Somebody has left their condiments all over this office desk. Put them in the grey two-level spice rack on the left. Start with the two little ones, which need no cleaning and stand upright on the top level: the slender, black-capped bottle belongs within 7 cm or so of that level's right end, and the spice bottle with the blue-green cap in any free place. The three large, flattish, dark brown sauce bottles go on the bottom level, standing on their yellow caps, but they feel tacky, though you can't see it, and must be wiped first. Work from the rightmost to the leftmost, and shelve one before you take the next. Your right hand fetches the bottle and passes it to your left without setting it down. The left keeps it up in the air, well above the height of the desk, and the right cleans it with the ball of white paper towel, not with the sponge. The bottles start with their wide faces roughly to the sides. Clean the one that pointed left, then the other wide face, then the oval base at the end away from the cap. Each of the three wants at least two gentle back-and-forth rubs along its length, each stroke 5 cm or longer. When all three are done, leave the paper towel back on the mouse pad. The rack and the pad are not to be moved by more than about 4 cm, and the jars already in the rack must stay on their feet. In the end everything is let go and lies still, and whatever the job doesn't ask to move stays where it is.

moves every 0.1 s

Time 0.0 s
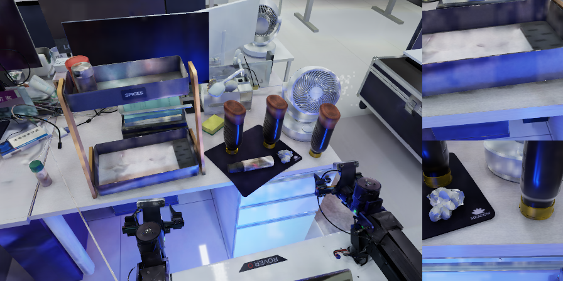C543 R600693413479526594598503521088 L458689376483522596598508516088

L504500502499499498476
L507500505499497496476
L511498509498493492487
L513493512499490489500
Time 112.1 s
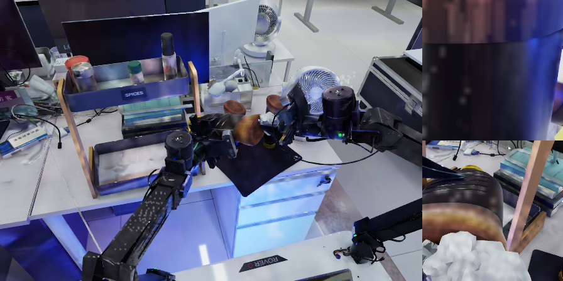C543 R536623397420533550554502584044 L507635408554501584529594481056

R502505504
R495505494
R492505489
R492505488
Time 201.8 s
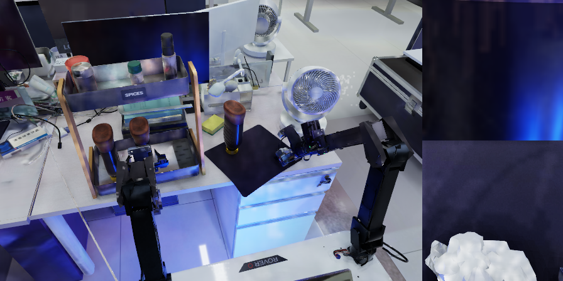C543 R574714456461575553580500559087 L438692436472504596596500529087

L499510498496500500500
L500510498496500500500
L501510498496500500500
L501509498496500500500
L500510498496500500500
R505490493 L503503486496500500500
R511480486 L507496473496500500500
R510472481501500501500 L509490467497500500500
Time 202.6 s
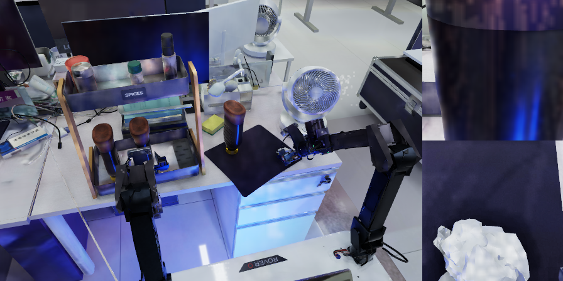C543 R577709453461574555581499558087 L439689429471504596596500529087

R506472479502499501500 L509490467496500500500
R503473479501499502500 L510492467495500500500
R501483486 L507500478495500500500
R484482490506500505500 L513494476495504498500
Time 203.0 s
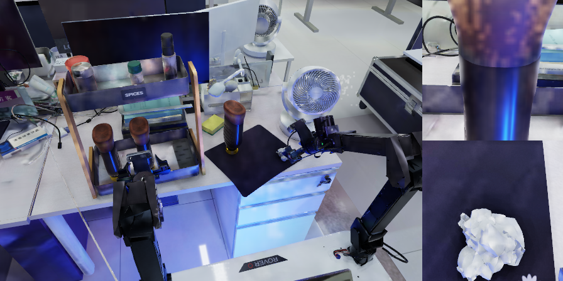C543 R578699448460571558581498559087 L443682419472504596596500528087

R468477490511501509500 L520485467494508497500
R457467494517503512500 L528478472495515495500
R458464498518505513500 L531485482494519493500
R459466499518505513500 L532489488492522492500
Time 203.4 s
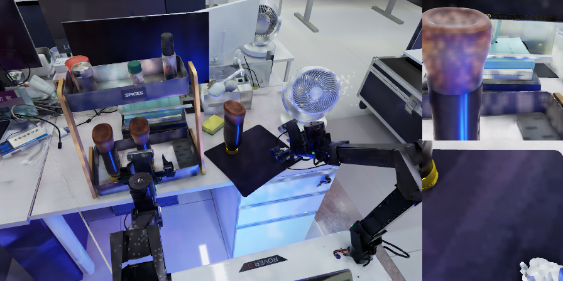C543 R562689444453553570582498557087 L453669410490504599599494510087

R460465499518505513500 L532485489493522492500
R459464499518505513500 L532483489494522492500
R459465499518505513500 L532483488494522491500
R463469499517505512500 L532482488494522491500
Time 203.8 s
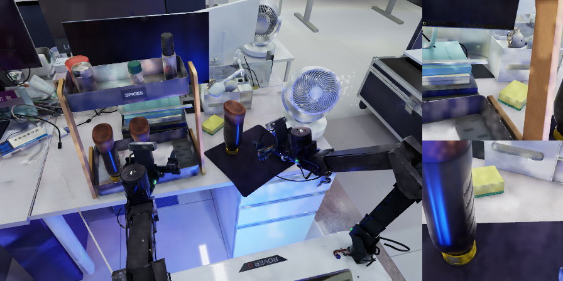C543 R546678442449529581584497554087 L463658406517505598598485483087

R466470499516505511500 L533481488494523492500
R474474500513505509500 L531482488495522492500
R481478500510504508500 L530482488495521492500
R490486501506503505500 L521489491495514494500
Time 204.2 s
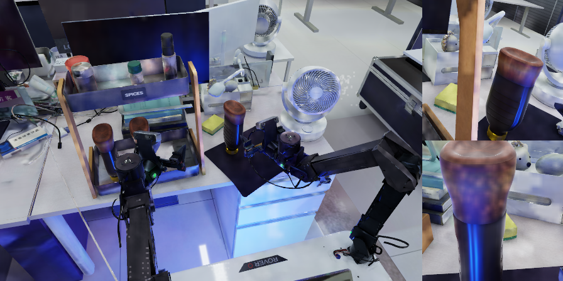C543 R536671442451512586587499550087 L474647402543504590588477459087

R496492501503501502500 L520488491495514494500
R499495502 L521487491495515494500
R499497502 L520488492496514495500
R499497501 L517492493496512495500
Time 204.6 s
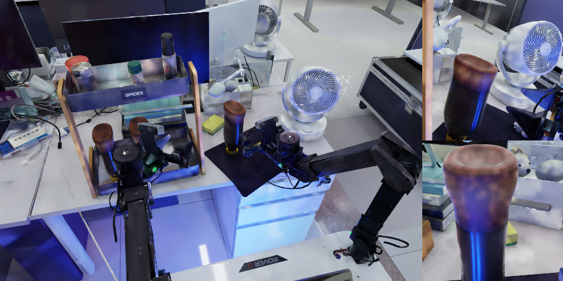C543 R536670442451510586587499550087 L481640399557501582579472446087

R499497501 L514494494496510496500
R499497501 L513495495496509496500
R499498501 L511496496496508497500
R499498501 L508499497496507497500
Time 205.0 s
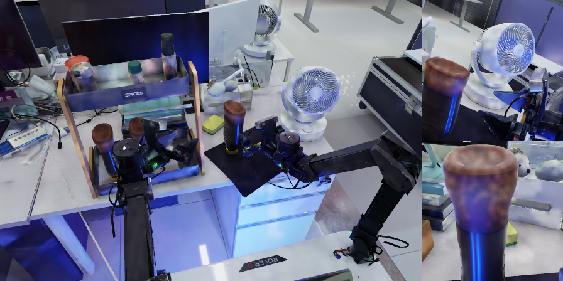C543 R536670442451510586587499550087 L485636397565500576572469438087

R499497501 L507500498496506498500
R499497501 L507500498497505498500
R499498501 L506499498497504498500
R499497501 L506499498497504498500
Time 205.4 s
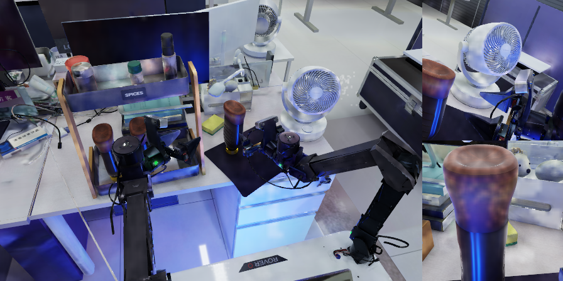C543 R536670442451510586587499550087 L487634397569499572568467434087

R499497501 L506500498497504498500
R499498501 L504503499497503499500
R499498501 L502504500497502499500
R499497501 L501504500497501499500
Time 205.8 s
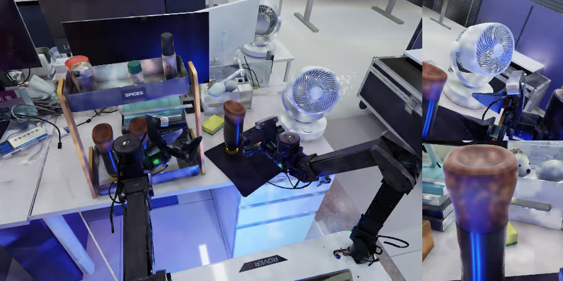C543 R536670442451510586587499550087 L488633396571498571566466433087

R499497501 L501504501
R499498501 L500504501
R499498501 L500505501
R499498501 L501505500
R499497501 L501505500
R499497501 L500505501
R499498501 L500505501
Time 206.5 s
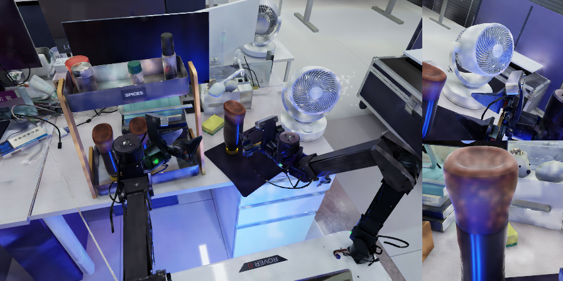C543 R535669442451510586587499550087 L488633396571498570566466433087

L501505500
L501505500
L500505501
L500505501
L500505501
L500505500
L501505500
L501505500
L500505501
L500505501
L500505501
L500505501
L500505500
L501505500
L501505500
R495507510 L500505501
R489515520500499500500 L500505501
R486521526500497500500 L500505501
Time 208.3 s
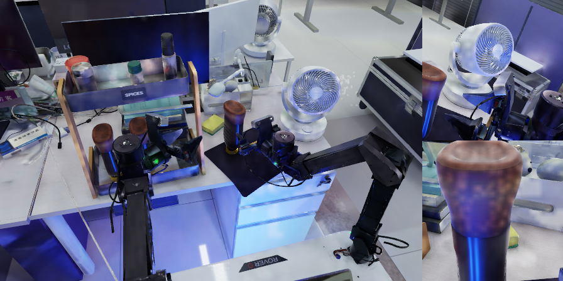C543 R533673447451510587587498549087 L488633396571498570566466433087

R485519527501497501500 L500505501
R486514523501497501500 L500505500
R486511521501497501500 L501504500
R486508521 L501503500
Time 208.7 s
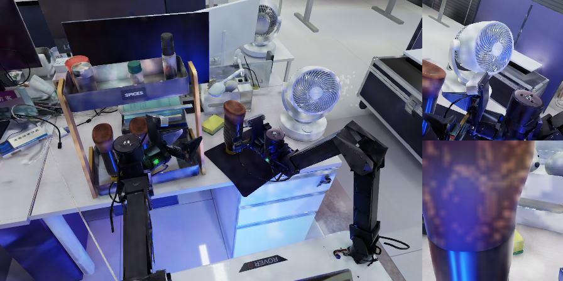C543 R528680457449509586586499551087 L488633396571499570566465433087

R491506513 L500503500
R492503511 L500503500
R491501512 L500503500
R492502512 L500503500
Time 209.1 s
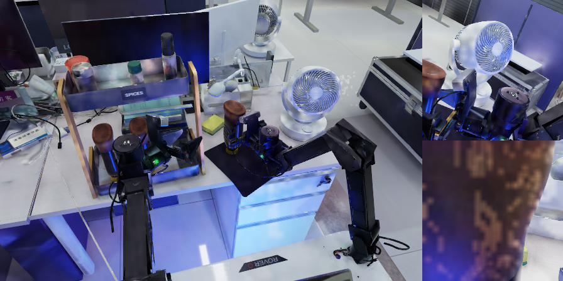C543 R524680462449508586586499551087 L488633396571499570566465433087

R495505508 L500503500
R495504507 L500502500
R495503506
R495503506
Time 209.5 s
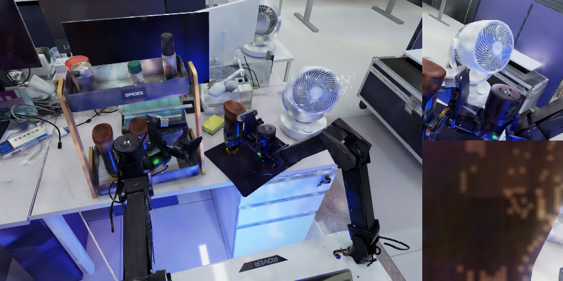C543 R522681465449508586586499551087 L488633396571499570566465433087

R496503506
R496504506
R496503505
R498503502
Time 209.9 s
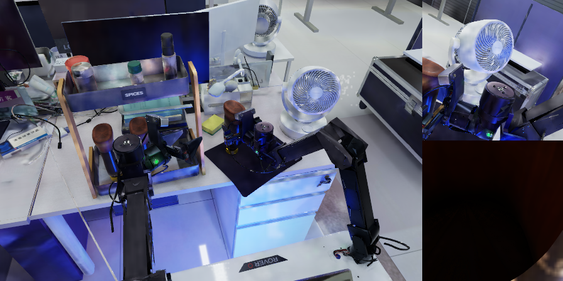C543 R521681467449508585586499551087 L488634396571499570565464433087

R499502500
R500502500
R500502500
R499502500
R499502500
R499502499
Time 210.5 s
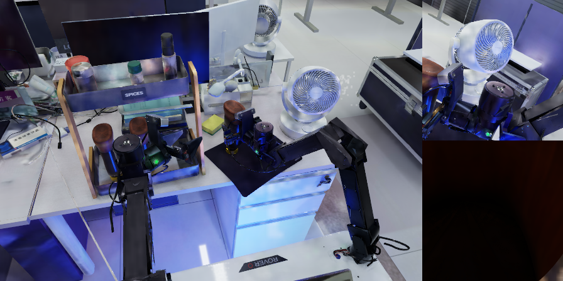C543 R521681468449508585586499551087 L488634396571500570565464433087

R500502499
R499502499
R499502499
R500502499
R500502499
R499502499
R500502499
R499502499
R499502499
R500502499
R500502499
R499502499
R499502499
R500502499
R499502499
R499502499
R500502499
R500502499
R499502499499499499460
R499502499499499499460
R499502499499499499460
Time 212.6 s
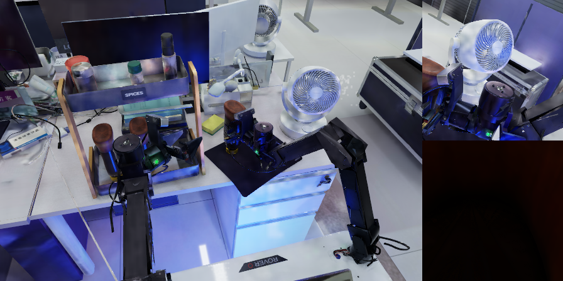C543 R521681467448509585585499552059 L488634396571500570565464433087

R501502500499499499460
R501502500499500499460
R501502500499500500460
R502502500 L507501501500504501500
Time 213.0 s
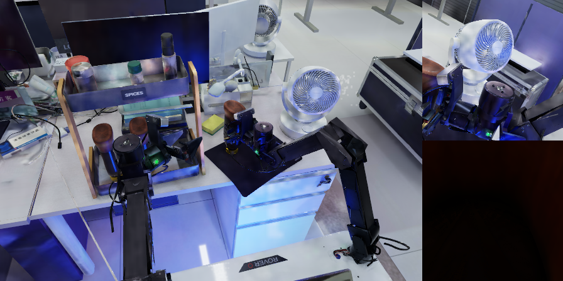C543 R520682467448509585585499552059 L488634396572500570565464433087

R501501500 L513502502500508501500
R501502500 L521501502500513501500
R502502500 L525499502500515502500
R502488500 L528499502501517502500
